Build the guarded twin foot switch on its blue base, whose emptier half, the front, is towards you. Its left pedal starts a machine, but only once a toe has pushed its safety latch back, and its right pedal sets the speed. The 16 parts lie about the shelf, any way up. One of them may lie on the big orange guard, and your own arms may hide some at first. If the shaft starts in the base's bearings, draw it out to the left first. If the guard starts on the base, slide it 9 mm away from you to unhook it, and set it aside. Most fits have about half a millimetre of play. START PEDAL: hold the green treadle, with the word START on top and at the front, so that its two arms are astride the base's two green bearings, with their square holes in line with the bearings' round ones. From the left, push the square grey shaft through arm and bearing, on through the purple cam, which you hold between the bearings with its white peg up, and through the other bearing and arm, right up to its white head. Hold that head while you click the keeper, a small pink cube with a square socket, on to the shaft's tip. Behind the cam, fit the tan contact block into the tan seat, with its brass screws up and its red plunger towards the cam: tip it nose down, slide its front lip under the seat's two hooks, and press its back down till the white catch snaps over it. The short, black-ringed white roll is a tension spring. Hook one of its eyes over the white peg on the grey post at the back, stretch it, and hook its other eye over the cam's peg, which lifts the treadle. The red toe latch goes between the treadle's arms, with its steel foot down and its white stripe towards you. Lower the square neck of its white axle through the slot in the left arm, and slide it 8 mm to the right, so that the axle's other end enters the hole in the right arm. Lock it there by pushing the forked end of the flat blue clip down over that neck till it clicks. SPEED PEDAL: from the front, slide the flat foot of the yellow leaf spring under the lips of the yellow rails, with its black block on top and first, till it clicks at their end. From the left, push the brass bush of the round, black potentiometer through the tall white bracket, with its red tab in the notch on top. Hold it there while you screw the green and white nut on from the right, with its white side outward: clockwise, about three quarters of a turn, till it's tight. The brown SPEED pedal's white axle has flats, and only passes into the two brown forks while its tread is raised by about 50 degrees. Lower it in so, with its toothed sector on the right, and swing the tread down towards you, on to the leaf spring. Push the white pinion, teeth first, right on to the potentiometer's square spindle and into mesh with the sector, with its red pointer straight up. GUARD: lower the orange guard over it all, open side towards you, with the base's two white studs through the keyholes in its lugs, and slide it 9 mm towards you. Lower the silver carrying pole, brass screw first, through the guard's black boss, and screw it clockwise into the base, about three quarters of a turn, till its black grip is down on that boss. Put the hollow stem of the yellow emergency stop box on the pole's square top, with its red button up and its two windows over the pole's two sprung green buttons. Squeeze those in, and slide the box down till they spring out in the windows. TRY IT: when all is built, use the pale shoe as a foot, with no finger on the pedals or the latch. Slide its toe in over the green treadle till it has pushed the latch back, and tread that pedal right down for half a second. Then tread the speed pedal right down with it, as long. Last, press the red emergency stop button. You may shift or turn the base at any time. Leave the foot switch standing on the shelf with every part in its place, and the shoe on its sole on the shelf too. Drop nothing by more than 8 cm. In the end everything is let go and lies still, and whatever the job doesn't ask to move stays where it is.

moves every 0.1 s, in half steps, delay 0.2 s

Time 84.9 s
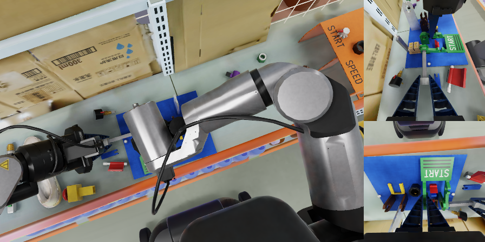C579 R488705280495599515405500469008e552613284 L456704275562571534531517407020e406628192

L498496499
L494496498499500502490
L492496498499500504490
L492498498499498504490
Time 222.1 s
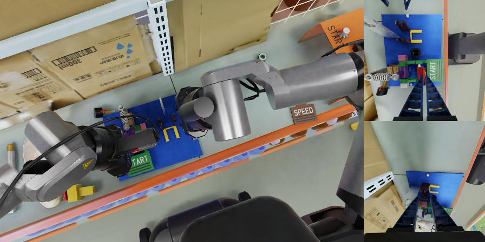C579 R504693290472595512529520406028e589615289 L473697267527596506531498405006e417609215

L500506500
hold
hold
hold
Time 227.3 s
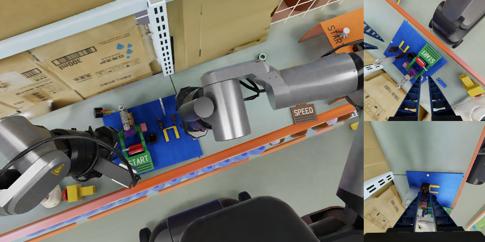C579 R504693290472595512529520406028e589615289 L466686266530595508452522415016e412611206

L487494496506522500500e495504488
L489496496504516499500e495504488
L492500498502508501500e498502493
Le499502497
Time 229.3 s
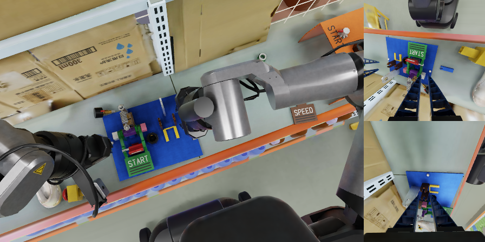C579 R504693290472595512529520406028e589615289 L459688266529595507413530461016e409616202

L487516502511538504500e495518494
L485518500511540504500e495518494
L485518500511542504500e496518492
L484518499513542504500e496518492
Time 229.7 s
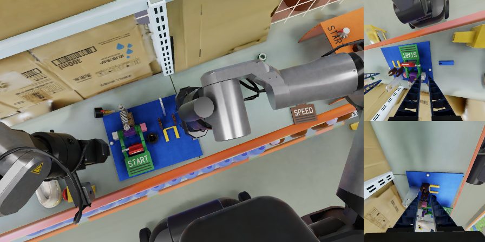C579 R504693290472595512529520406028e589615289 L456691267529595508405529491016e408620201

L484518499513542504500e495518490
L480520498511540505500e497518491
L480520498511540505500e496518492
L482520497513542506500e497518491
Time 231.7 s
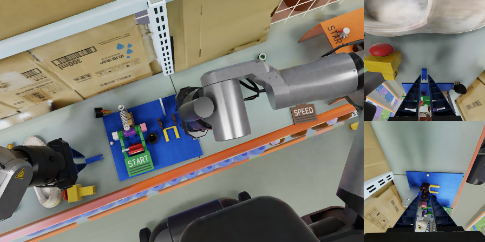C579 R504693290472595512529520406028e589615289 L438706262521597508466499594016e406633192

Le500500500
hold
hold
hold
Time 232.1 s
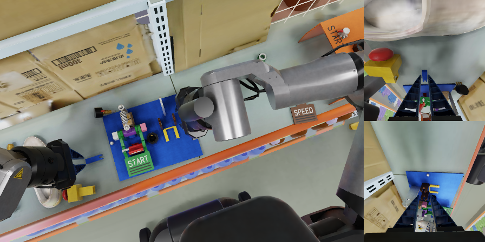C579 R504693290472595512529520406028e589615289 L438707261522597508469499595016e406634191

hold
L504506501500500500507
L506512502500500500507
L508510502
L506510500
L504512501e501490504
L504512499e501488504
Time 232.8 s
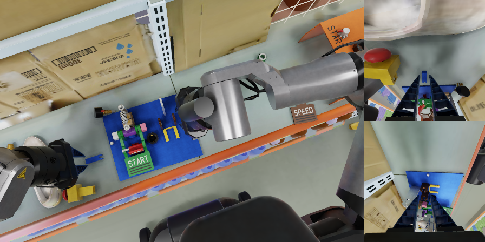C579 R504693290472595512529520406028e589615289 L438709262521597508469498595022e406634192

L502508501
L503508503
L503508503
L503506503
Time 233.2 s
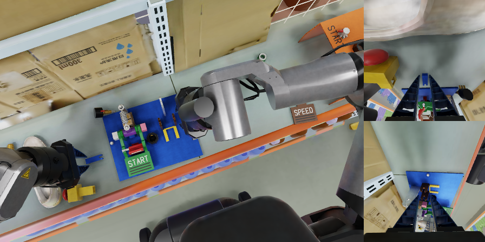C579 R504693290472595512529520406028e589615289 L439711262521597508469499595022e406633192

L502502501500498500478
L502500501500498500478
L500500500500500500487
L500500500500500500487
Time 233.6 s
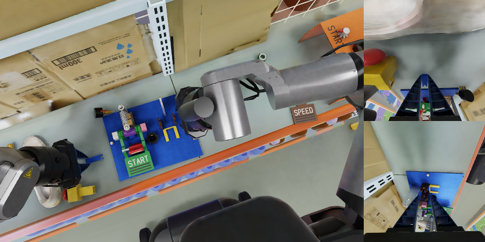C579 R504693290472595512529520406028e589615289 L439712262521597508469499595014e406634193

L500500500500500500487
L500488500
L500476500
L499478502
L499490502e499482502
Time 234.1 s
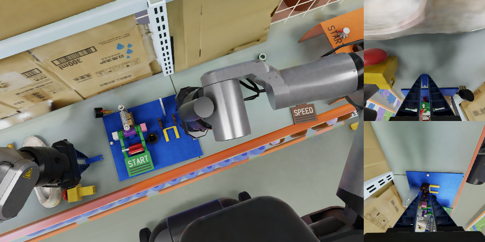C579 R504693290472595512529520406028e589615289 L439711262521597508469499595014e406633193

Le501486503
hold
hold
hold
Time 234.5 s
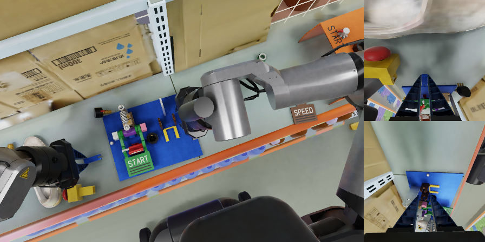C579 R504693290472595512529520406028e589615289 L439709262521597508469499595014e406631193

hold
L504496501499496497490e499500502
L506490500492484493490e501500504
L506482500485468487490e501498509
L512474502481456481490e501496511
L516464503476450478490e502496513
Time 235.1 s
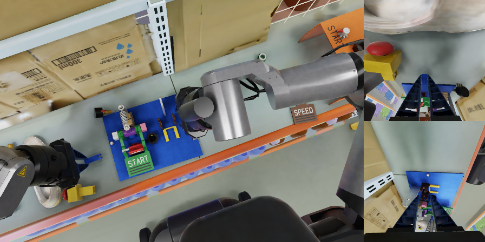C579 R504693290472595512529520406028e589615289 L440707261524597506461504592014e406630193

L521454507470446474490e503496518
L524446510469444471490e503494518
L524442510471448472490e502494515
L522444509472454475490e502494513
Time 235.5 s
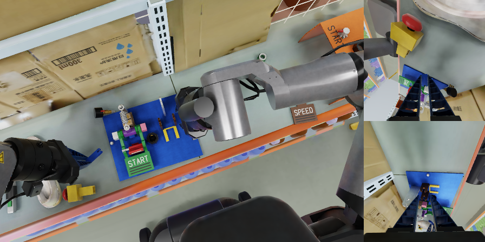C579 R504693290472595512529520406028e589615289 L445698262542591499430533563014e406629196

L520446510474462477490e502496513
L516456509481472481490e502496513
L510474507489484488490e502498507
L504490501495494496490e501500504
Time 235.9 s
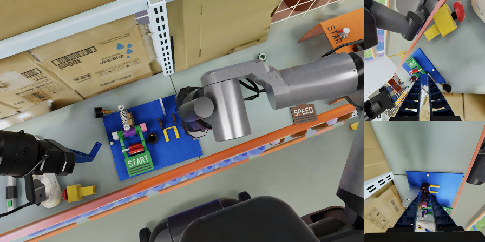C579 R504693290472595512529520406028e589615289 L449688263556583498423553536014e407628198

hold
hold
hold
hold
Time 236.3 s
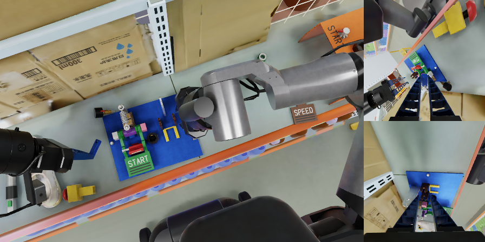C579 R504693290472595512529520406028e589615289 L449685264559581498423557530014e407628199

L503502499498498499490e499502502
L509504499493492496490e500504500
L518504497487484489490e500506500
L524506497480476483490e499508497
L528506496472468481490e499510496
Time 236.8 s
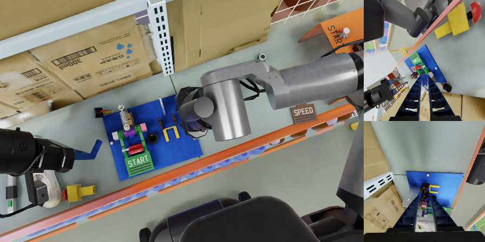C579 R504693290472595512529520406028e589615289 L451686264562579497424561523014e407629199

L533506496465462477490e499512496
L537506497462458473490e498514493
L536506499454454473490e498514493
L536504499448452471490e498516493
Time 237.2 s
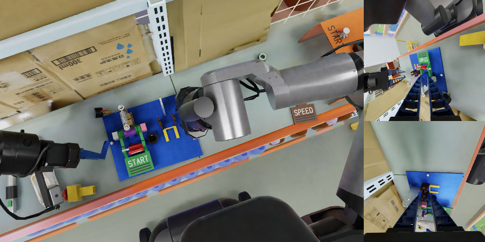C579 R504693290472595512529520406028e589615289 L458686263574567499434574487014e407631198

L533504502447450469490e499516491
L528504505443450467490e499516489
L523504507441452469490e499516491
L519504512441454469490e500516492
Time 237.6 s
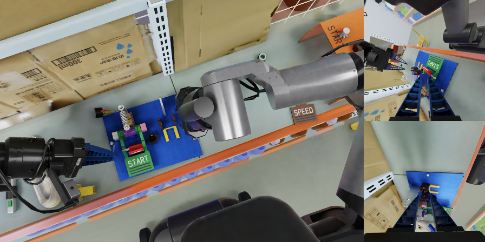C579 R504693290472595512529520406028e589615289 L465686264586551504459572444014e407634197

L515504513441456469490e500514492
L508506513443458469490e500514492
L504508514446462473490e500512492
L500510513450468474490e500512494
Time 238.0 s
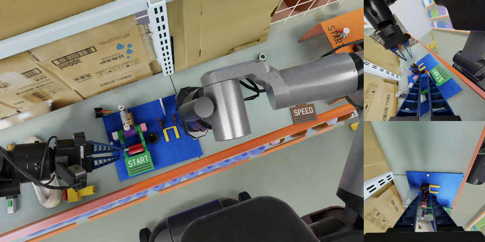C579 R504693290472595512529520406028e589615289 L469686267593533517503539408014e406637195

L500508513457472476490e500512494
L496510511464478480490e500508494
L498508508475484486490e499506496
L498506506485490493490e499502496
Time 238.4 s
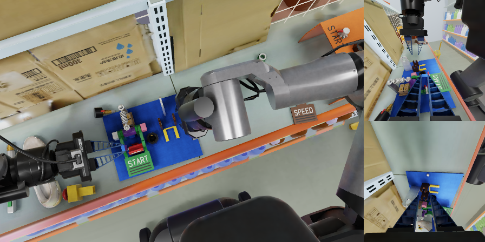C579 R504693290472595512529520406028e589615289 L469687269594524526526506404014e406639194

L499502502494496498490e499500496
hold
hold
hold
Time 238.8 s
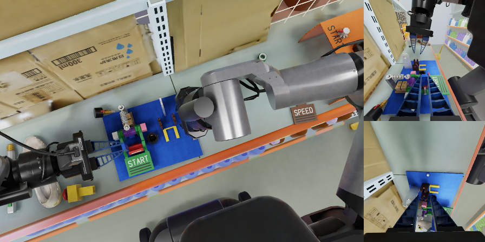C579 R504693290472595512529520406028e589615289 L469688270593522529530499405014e406639193

hold
L496504499
L496508499
L496508499499498502490
L499508497
L499510497
L500508500
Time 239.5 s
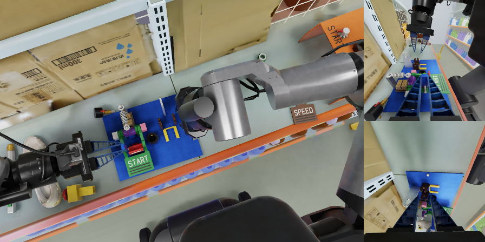C579 R504693290472595512529520406028e589615289 L469689270593523530531499405014e406640193

L502506501
L504506501
L502508501
L500510500
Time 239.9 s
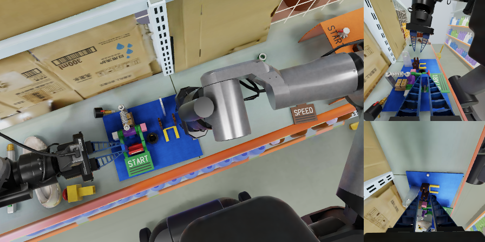C579 R504693290472595512529520406028e589615289 L469690270593523530531499405014e407640193

L500508500
L501508498
L501510498
L501508498
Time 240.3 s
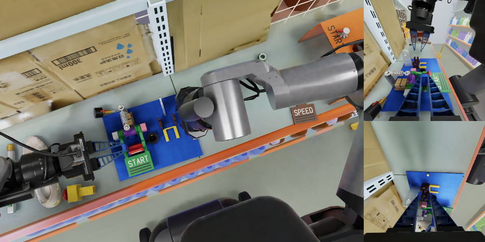C579 R504693290472595512529520406028e589615289 L469691270593523530531499405014e407641193

hold
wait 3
L500504500
L500508500
L500508500
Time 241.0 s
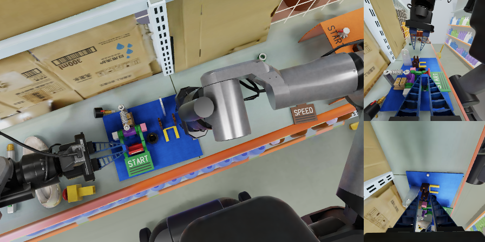C579 R504693290472595512529520406028e589615289 L469693270593523530531499405014e407641193

L500508500
L500508500
L500508500
L498508499
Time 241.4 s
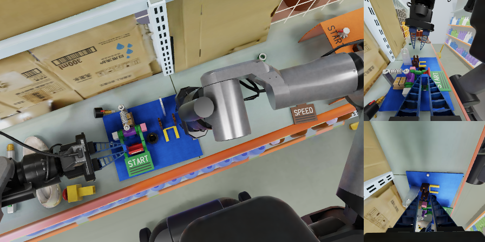C579 R504693290472595512529520406028e589615289 L469694270593523530531499405014e407642194

L500508500
L500508500
L500506500
L498506499
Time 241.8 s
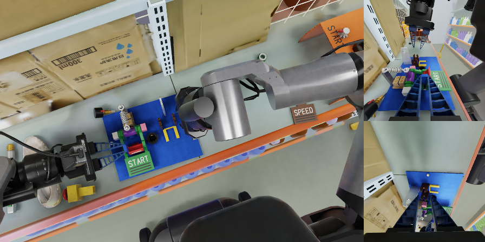C579 R504693290472595512529520406028e589615289 L469695270593523530531499405014e407643194

L498506499
L498504499
L498506499
L498506499
L498504499
L498504499
L498506499
L498506499
L498506499
L498504499
L498504499
L500502500
L500500500
L500500500500500500514
L500500500500500500510
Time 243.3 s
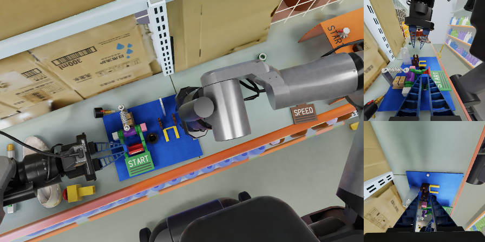C579 R504693290472595512529520406028e589615289 L469695270593523530531499405014e407643194

L500500500500500500507
hold
hold
hold
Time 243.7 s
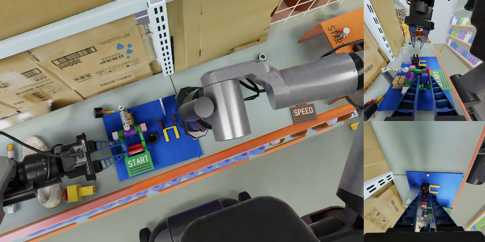C579 R504693290472595512529520406028e589615289 L469695270593523530531499405024e407643194

L496498499
L492498498
L490496497
L490496499
L490496499
L490496499
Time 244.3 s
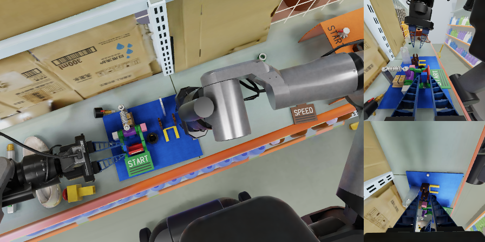C579 R504693290472595512529520406028e589615289 L468695269593523529530499405024e407643194

L490494499
L490494499
L490494499
L490496499
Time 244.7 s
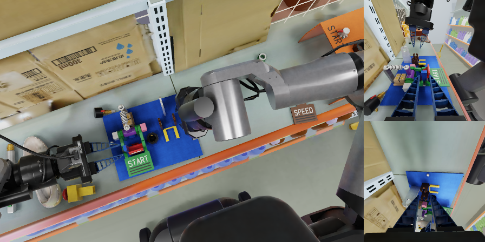C579 R504693290472595512529520406028e589615289 L466695268593523529530499405024e407643193

L490496499
L494496500
L495496503
L497496501
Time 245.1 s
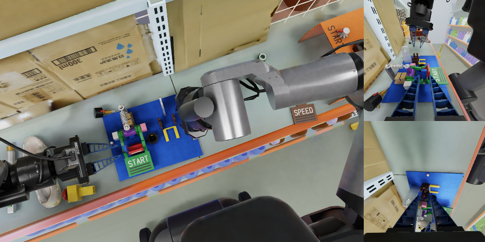C579 R504693290472595512529520406028e589615289 L465694268593523529530499405024e407642193

L499496502
L499496502
L499496502
L499496502
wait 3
L494502500505502506500e499496502
L476508497514510521500e497484501
L450518493525518539500e497468503
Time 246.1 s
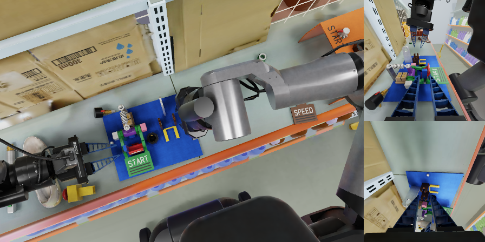C579 R504693290472595512529520406028e589615289 L464694268593523530530500405024e407641193

L420518494536524558500e496454501
L390516495541530571500e497444497
L365506497541536578500e500438494
L343492499538536579500e500438492
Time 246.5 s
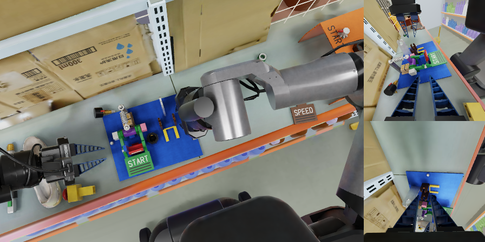C579 R504693290472595512529520406028e589615289 L452698266585547523512526404024e406635193

L335476499532534577500e503440484
L337462497525530573500e506448481
L355456494520526563500e506456481
L387458494515518547500e505468483
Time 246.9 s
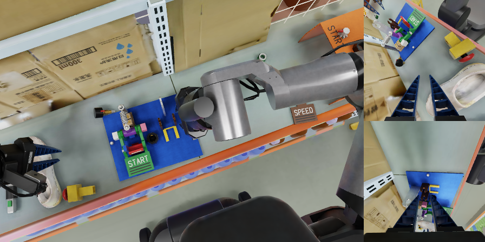C579 R504693290472595512529520406028e589615289 L420696265553582521466544417024e406623190

L431472493506510527500e504482489
L473488498501504511500e501494498
L495496503
hold
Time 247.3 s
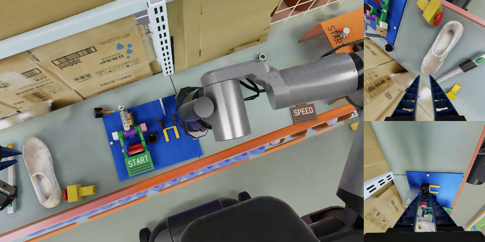C579 R504693290472595512529520406028e589615289 L400689264531592524445537426024e407617188

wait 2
L484512499502502507500e499500497
L442538497504510526500e500502494
L399562489505522550500e499504489
L375568484506534563500e498506487
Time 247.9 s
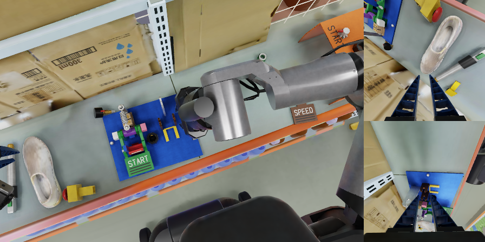C579 R504693290472595512529520406028e589615289 L397691264526593525441536427024e407617187

L380558483504540562500e498508487
L402542486500536552500e499506489
L442524490498526533500e500504494
L479510493498512512500e499502496
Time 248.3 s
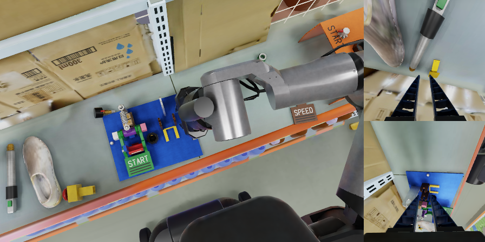C579 R504693290472595512529520406028e589615289 L371703263488595527414504449024e407618185

L495504496
hold
hold
hold
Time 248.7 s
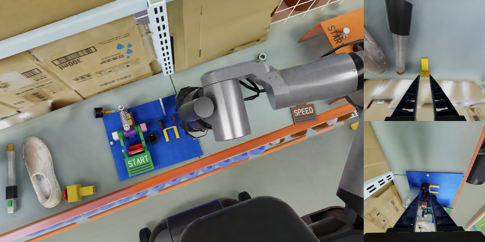C579 R504693290472595512529520406028e589615289 L368704262484595527411498454024e407619185

hold
L498500499500498500526
L500500500500498500526
L500500500500500500515
hold
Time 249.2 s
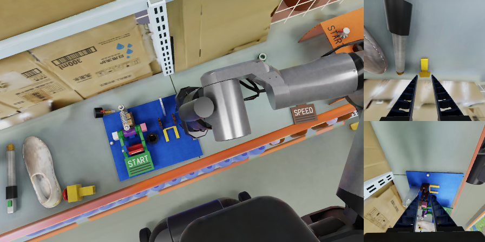C579 R504693290472595512529520406028e589615289 L368705262484595527412499453041e407619185

hold
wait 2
L499506504
L496510505500502500500
L498510506
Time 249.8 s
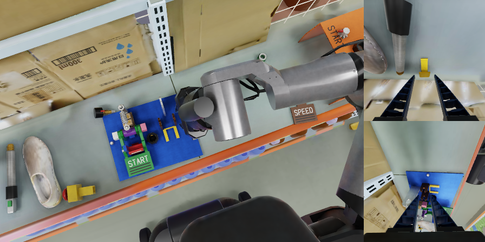C579 R504693290472595512529520406028e589615289 L368705262484595527412499453049e407619185

L499510504
L499512504
L499514502
L500514500
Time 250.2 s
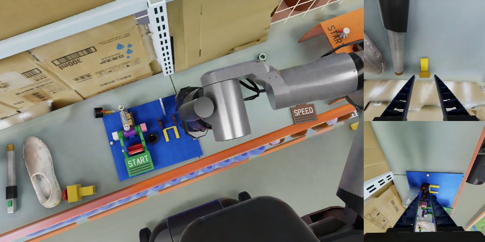C579 R504693290472595512529520406028e589615289 L367706263485595528411499454049e407620186

L498512499
L497510501
L497508501
L500506500498502499460
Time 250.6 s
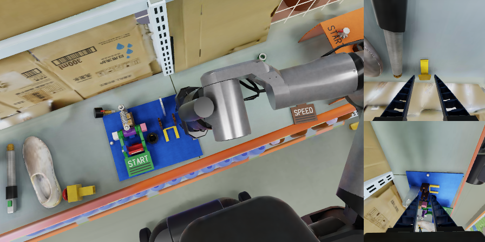C579 R504693290472595512529520406028e589615289 L367708264485595528411499454049e406621187

L501504498498500499460
L503502499500500500465
L502502501500500500471
L501502498500500500471
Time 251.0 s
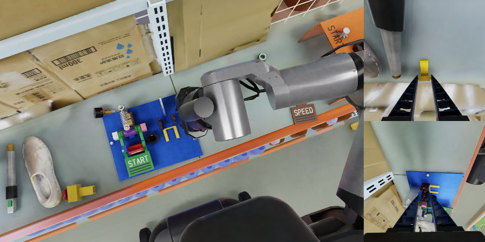C579 R504693290472595512529520406028e589615289 L367709264485595528411499454030e406622187

L499502497498500499471
L499490497
L501478498
L501478503
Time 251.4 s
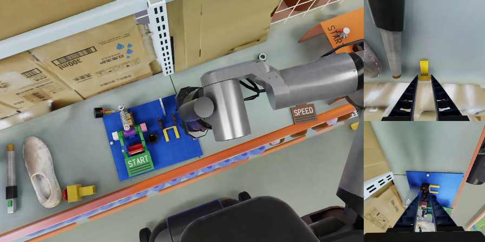C579 R504693290472595512529520406028e589615289 L367709263485595526411499454030e406621187

L501488504
L501496503
hold
hold
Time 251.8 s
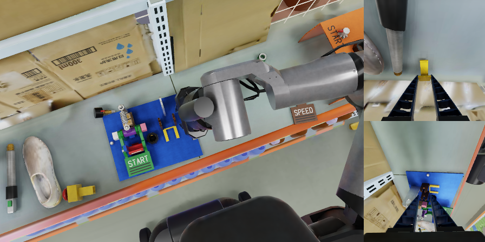C579 R504693290472595512529520406028e589615289 L367706263485595527411499454030e407620187

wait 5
L513490504502494492490e501496498
L548464513506478475490e501492496
L589426524511464453490e502486492
L625394531512464437490e503484490
L635378524508470433490e502484492
L619384514505480445490e502486492
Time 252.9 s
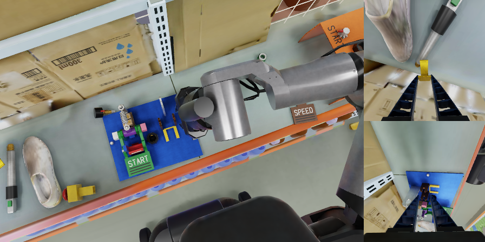C579 R504693290472595512529520406028e589615289 L385692268510595531427528437030e407618186

L577420503501490465490e502490494
L530468499500498485490e501496498
L504494501
hold
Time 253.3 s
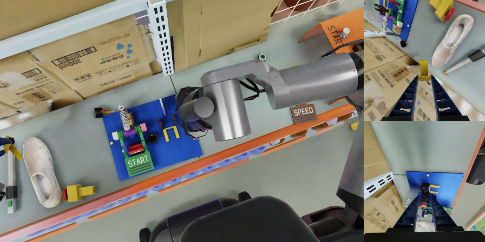C579 R504693290472595512529520406028e589615289 L402676269532588535444547432030e407616185

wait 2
L511504504499498496490e499504502
L550514516498494480490e498514508
L604528530496490459490e495528515
L648534536491486441490e493544521
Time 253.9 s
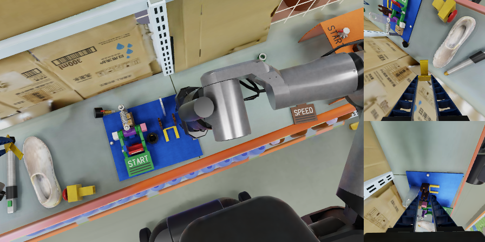C579 R504693290472595512529520406028e589615289 L404676270535587535447549431030e407617185

L672526533485482426490e493556521
L683510526478478418490e494564519
L677494516469476413490e498568514
L661476508463478411490e501570509
